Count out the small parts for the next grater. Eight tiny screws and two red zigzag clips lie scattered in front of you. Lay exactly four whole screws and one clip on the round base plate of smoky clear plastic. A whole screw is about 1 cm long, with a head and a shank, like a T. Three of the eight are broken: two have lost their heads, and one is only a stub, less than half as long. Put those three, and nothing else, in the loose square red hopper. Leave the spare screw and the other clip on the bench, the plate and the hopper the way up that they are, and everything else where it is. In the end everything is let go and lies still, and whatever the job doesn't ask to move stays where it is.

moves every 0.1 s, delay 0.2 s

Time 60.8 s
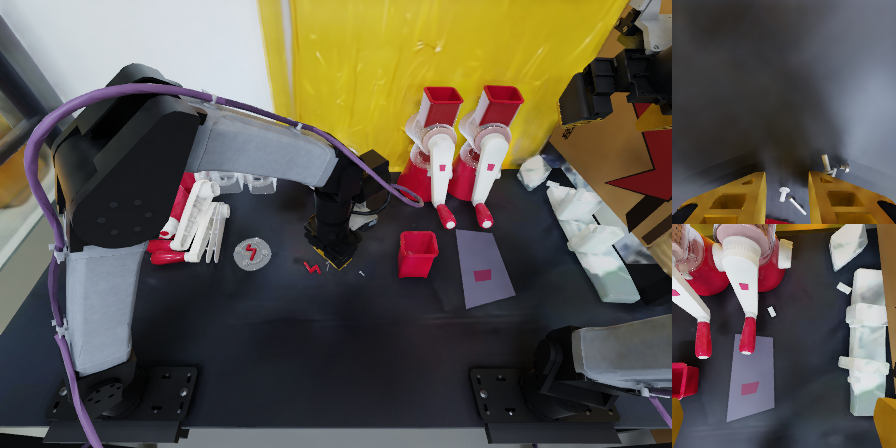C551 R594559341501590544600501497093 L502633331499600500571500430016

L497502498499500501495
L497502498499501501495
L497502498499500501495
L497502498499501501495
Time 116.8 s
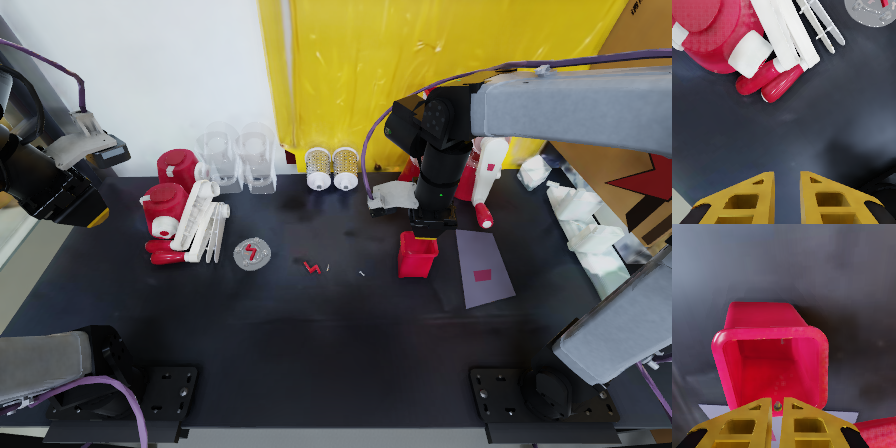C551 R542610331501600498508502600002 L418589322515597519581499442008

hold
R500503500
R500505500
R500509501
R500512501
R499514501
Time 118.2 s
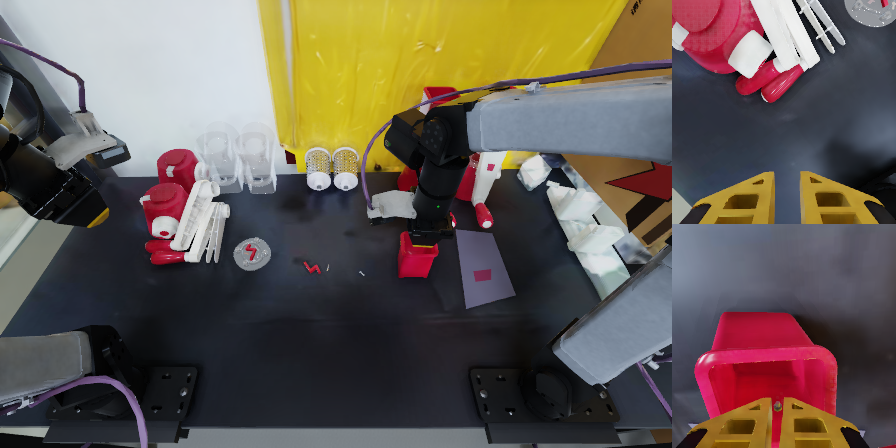C551 R542616331500600500508500600002 L418589322515597519581499442008

R500509500
R500509500497500499500
R501509499497500499500
R501507499
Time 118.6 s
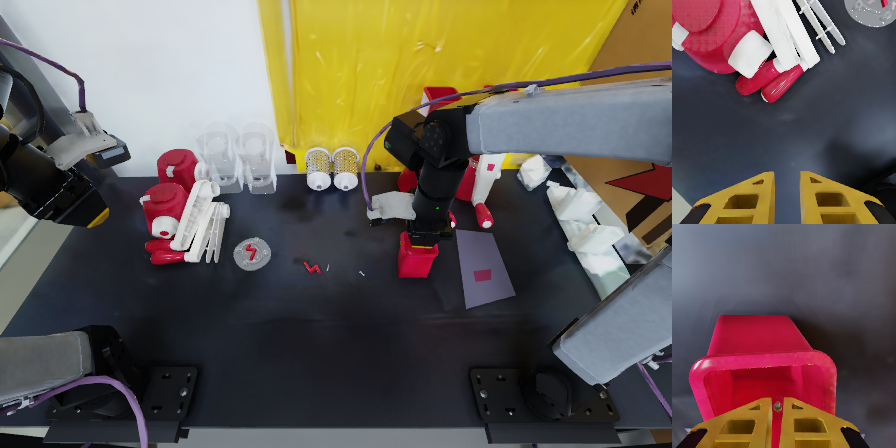C551 R542617332499600500508500600002 L418589322515597519581499442008

R501504500
hold
hold
hold
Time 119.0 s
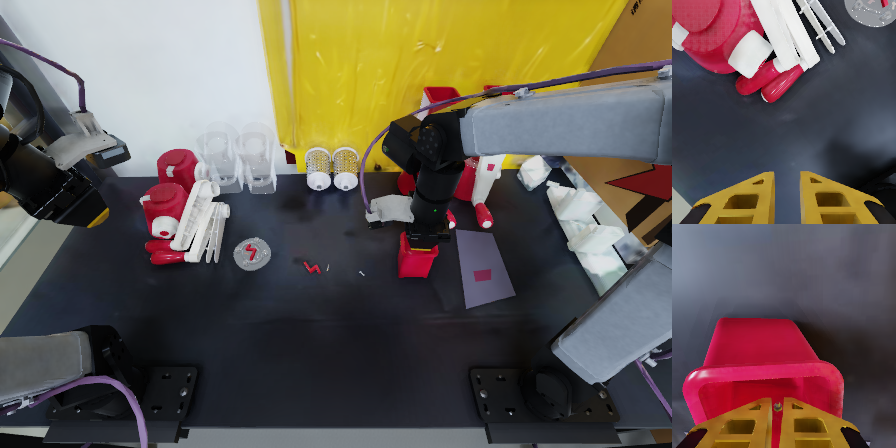C551 R542618331500600498508502600002 L418589322515597519581499442008

hold
hold
R500500500500500500514
R500500500500500500508
hold
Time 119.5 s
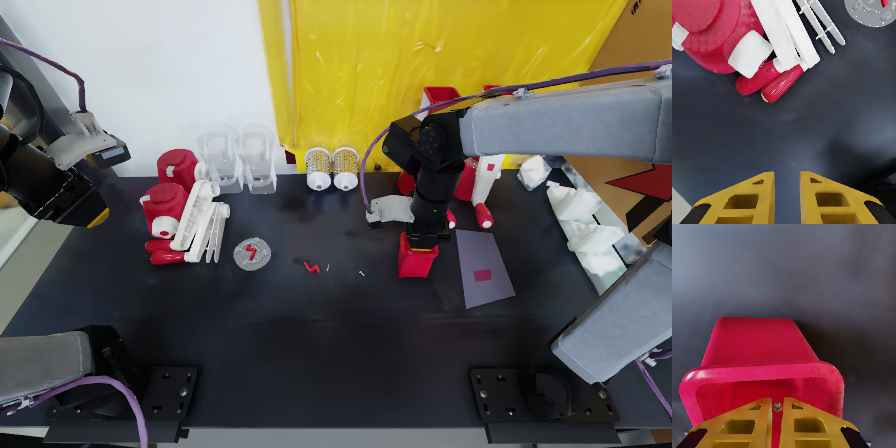C551 R542619331500600498508502600004 L418589322515597519581499442008

hold
hold
hold
hold
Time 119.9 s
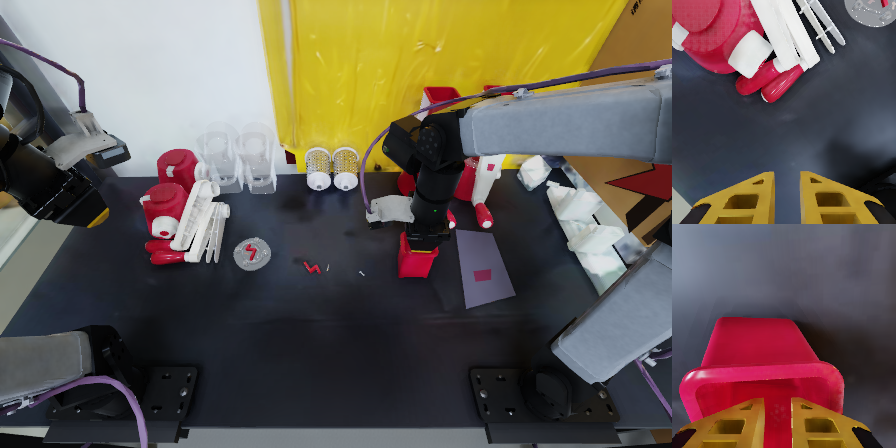C551 R542619331500600498508502600009 L418589322515597519581499442008

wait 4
R500496500
R499493501
R499488501
R499482502
R496473503500496499500
R495466502499492499500
R486468498499485499506
R480475492498479498506
R473487486496474497500
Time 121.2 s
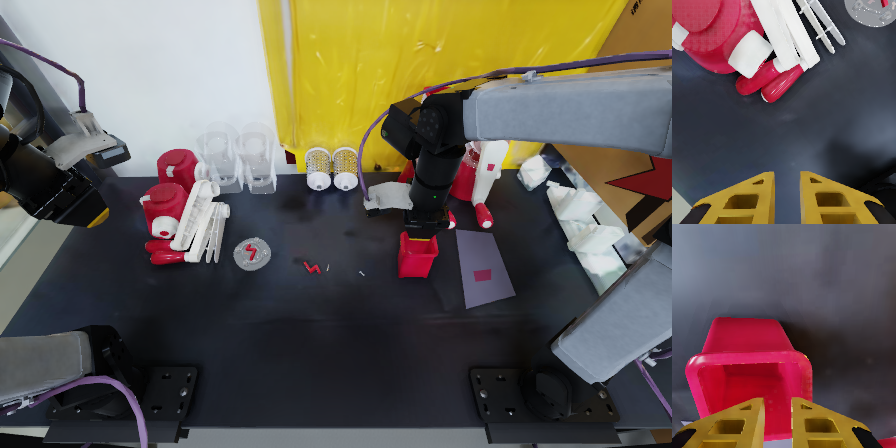C551 R540612335498600501504499600010 L418589322515597519581499442008

R468494484496471496500
R468499485497471497500
R468501487498472498500
R468503490499472498500
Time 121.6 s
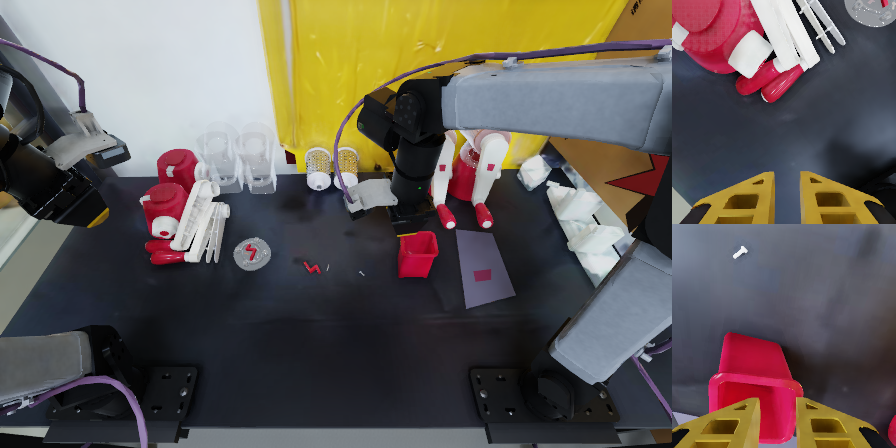C551 R531609333499600499480501598014 L418589322515597519581499442008

R466505493500472499500
R466508494500471499500
R465509496500471500500
R464510498501470501500
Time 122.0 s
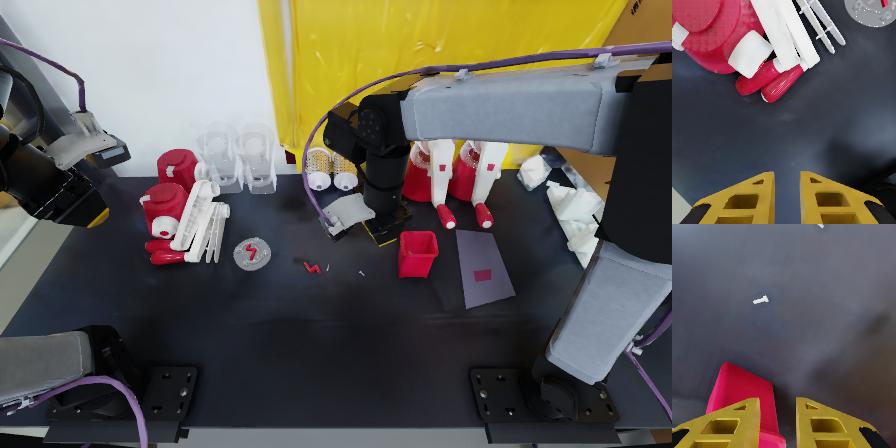C551 R521612330502600497454504589014 L418589322515597519581499442008

R462510500502470502500
R462511499502470502500
R464511499502472502500
R472507499502478502500
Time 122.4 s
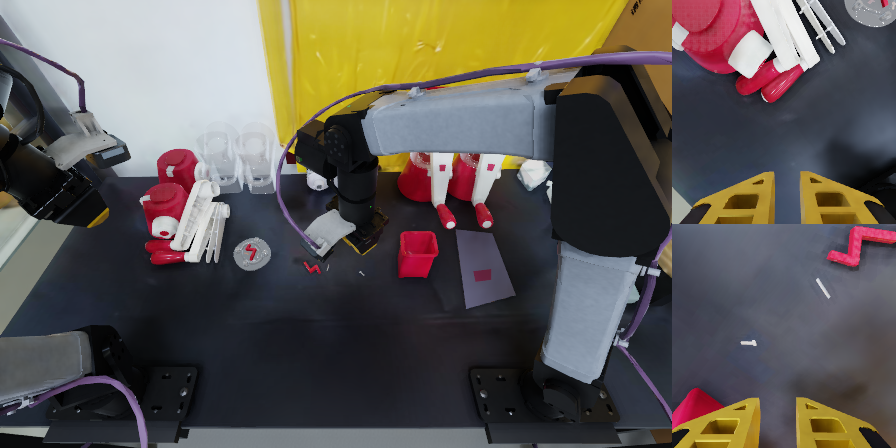C551 R512618329504600496432506573014 L418589322515597519581499442008

R478507499502481502500
R483507500502483502500
R484508500502485502500
R485508499502486502500
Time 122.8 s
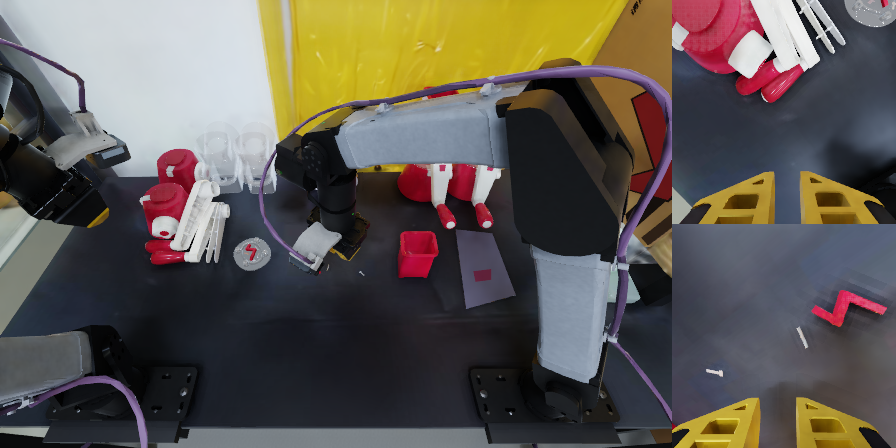C551 R506622328504600496418505557014 L418589322515597519581499442008

R486506498501488501500
R489506497501489501500
R492507497501490500500
R493506497501491501500
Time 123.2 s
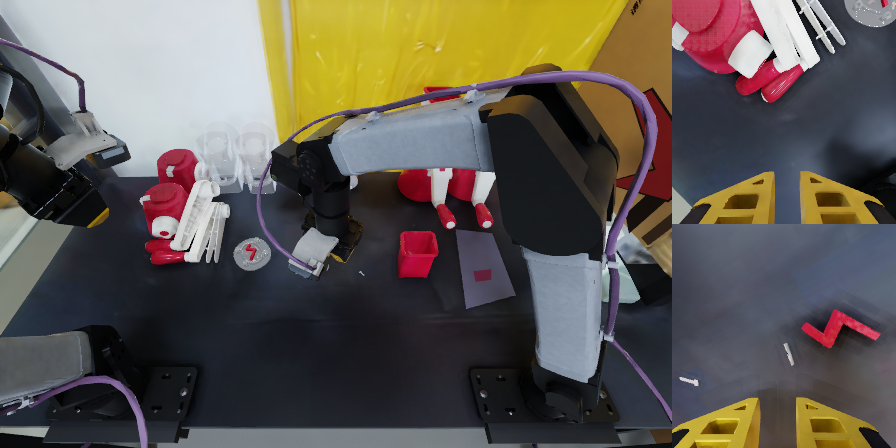C551 R504625329503600497412504547014 L418589322515597519581499442008

R495507496501491500500
R497507494500493499500
R498506493500495499500
R498505493500496499500
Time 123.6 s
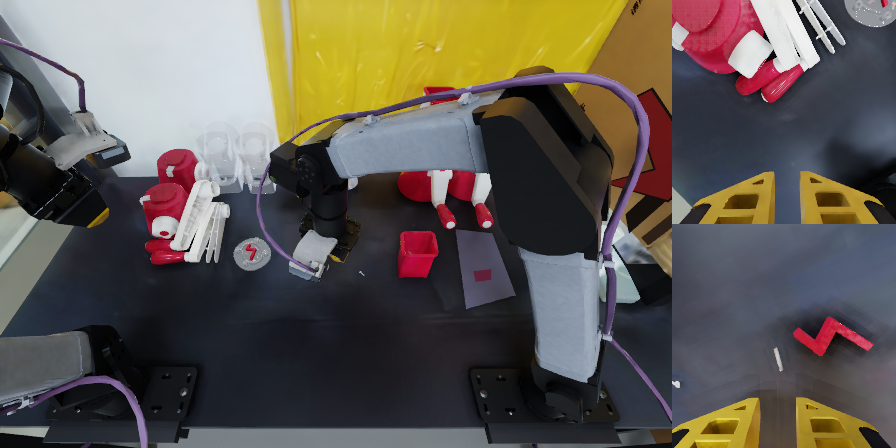C551 R502626329501600498409502541014 L418589322515597519581499442008

R499504493499497499500
R498503494499497499500
R498502494
R498502494
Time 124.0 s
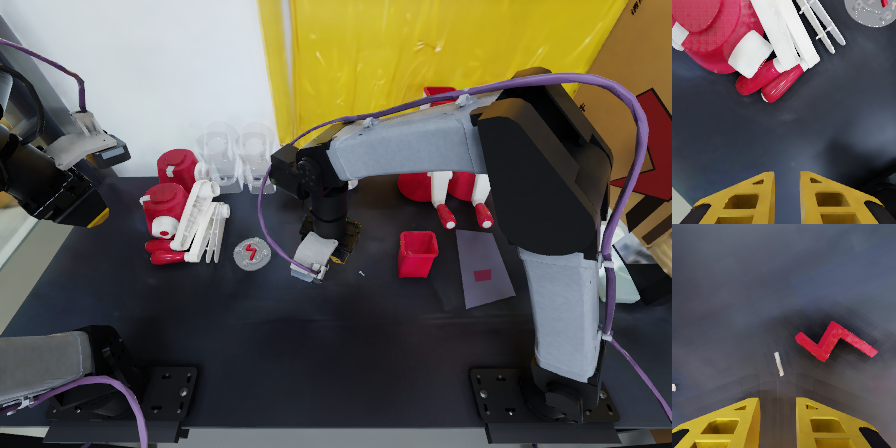C551 R502627329501600499408501539014 L418589322515597519581499442008

R500502495
R501501497
R502501499
hold
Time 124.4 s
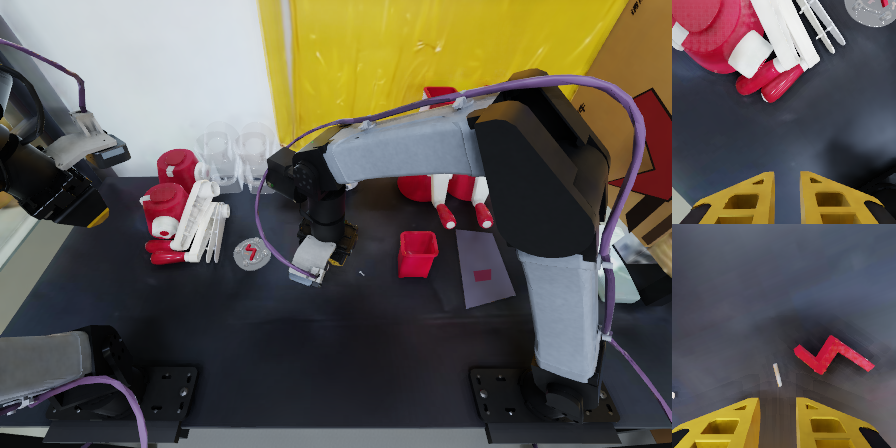C551 R502627328501600498407502537014 L418589322515597519581499442008

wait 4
R501502499
R501504499
R501506499
R499507499
R498504501
R496502502
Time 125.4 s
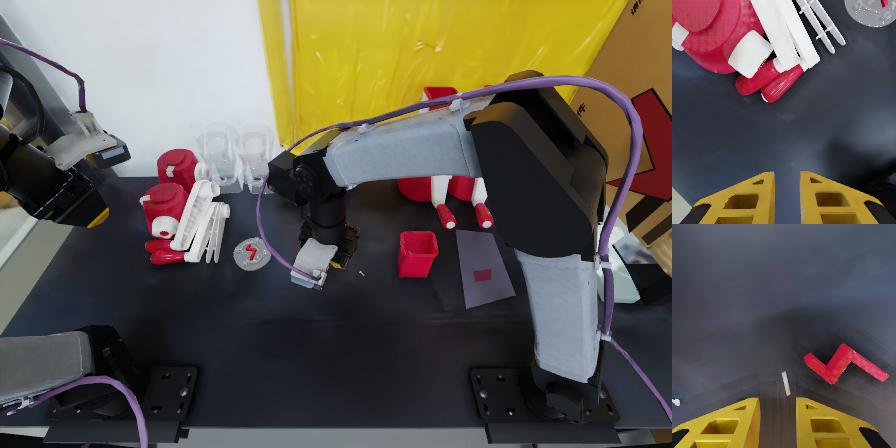C551 R503629327503600497407504537014 L418589322515597519581499442008

R495500502
R495499502
R495499502
R495499502
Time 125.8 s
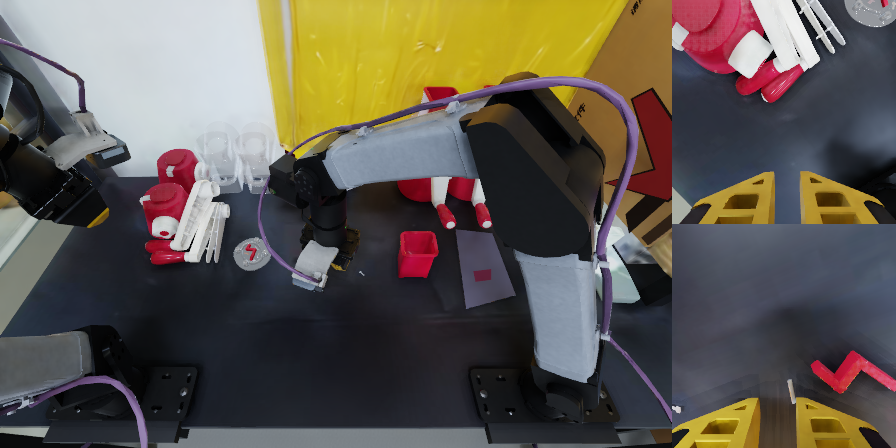C551 R503630327504600497407505537014 L418589322515597519581499442008

R496499502
R497499502
R498499501
hold
hold
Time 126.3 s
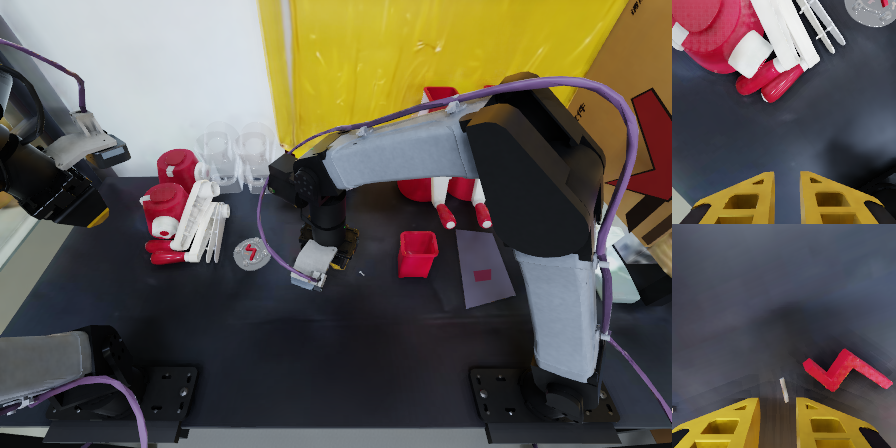C551 R502630327502600497407503537014 L418589322515597519581499442008

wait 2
R499501500
R499502500
R499504500
R500506500
R501506500
R502506499
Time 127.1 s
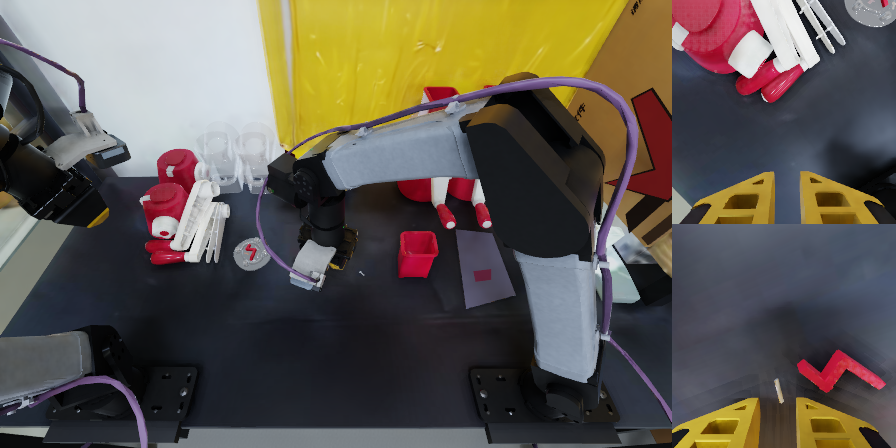C551 R502630327502600498407502537014 L418589322515597519581499442008

R502504499
R502504499
R502503500
R502503499
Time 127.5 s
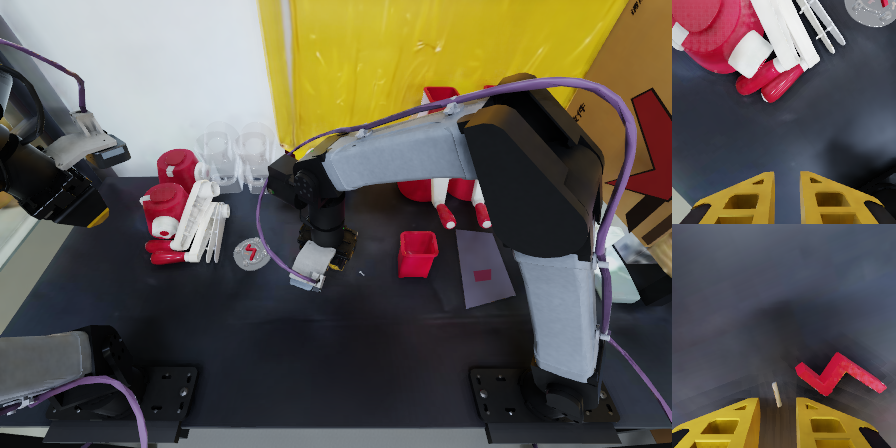C551 R501631328501600498407502537014 L418589322515597519581499442008

R502503499
R501502500
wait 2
R501501500500501499495
R501501500500501499495
R501501500500501499495
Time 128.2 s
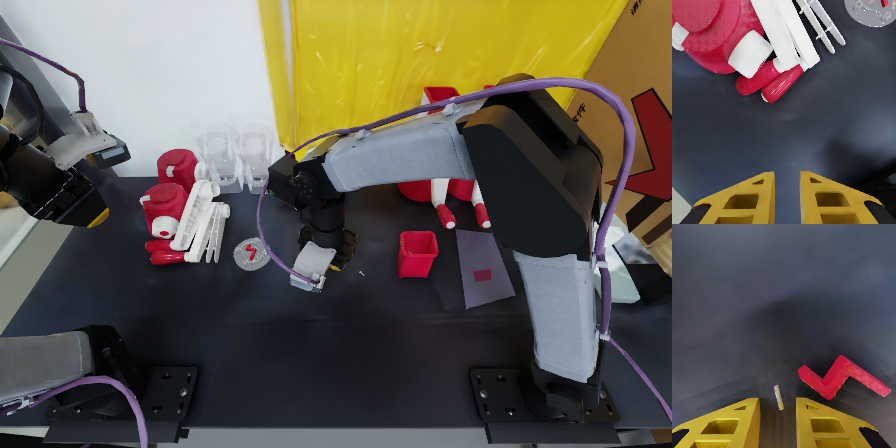C551 R502631327501600498407502537013 L418589322515597519581499442008

R502501499500501499495
R503501499500501498495
R504501499
R504501499
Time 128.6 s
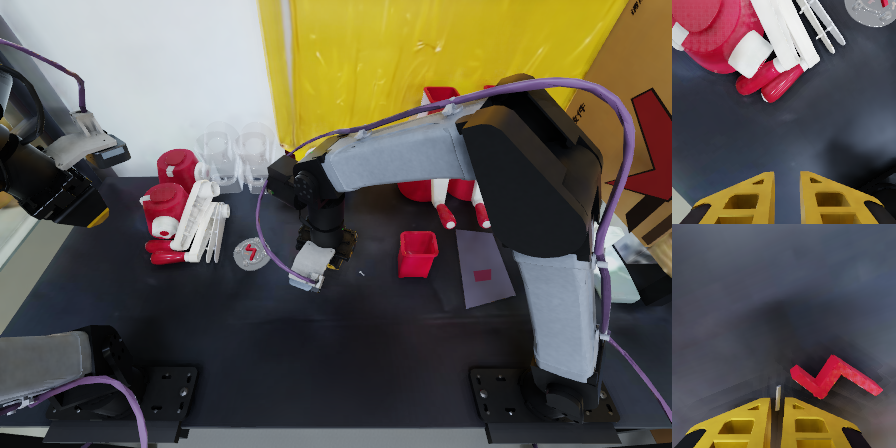C551 R501631328500600499407501536002 L418589322515597519581499442008

R504501499
R504501499499500498507
R504501499
R504501499
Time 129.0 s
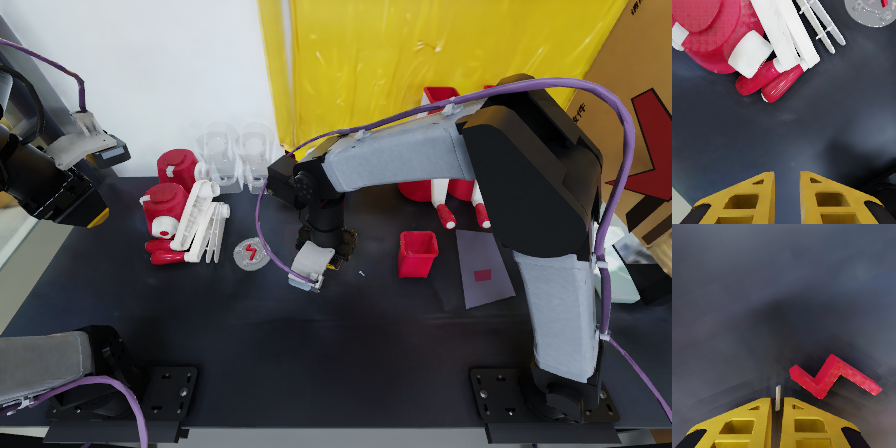C551 R501631328500600499407501537002 L418589322515597519581499442008

R503501499
R503501499
R503501499
R503501499
R503501499
R503501499
R503501499
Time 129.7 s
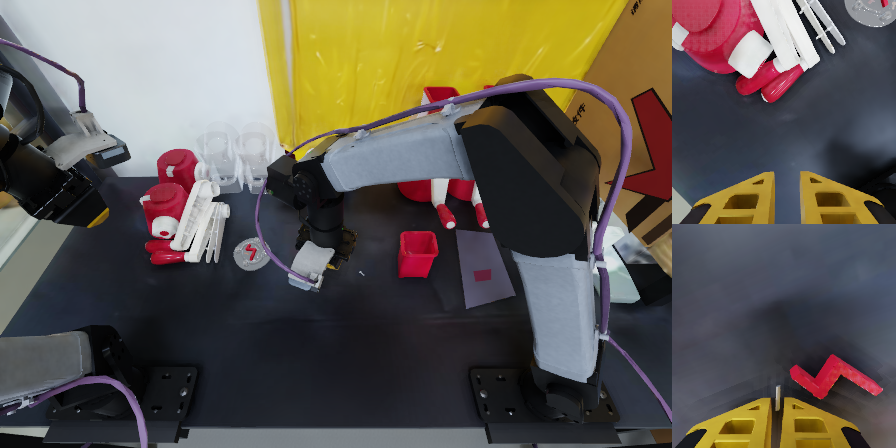C551 R501631328501600498407501537002 L418589322515597519581499442008

R502501499
R502501499
R502501499
R502501499
R502501499
R502501499
R502501499
R502501499
R501498499
R501495499
R500490500
R497484502
R495474506502505502500
R491465510504509505500
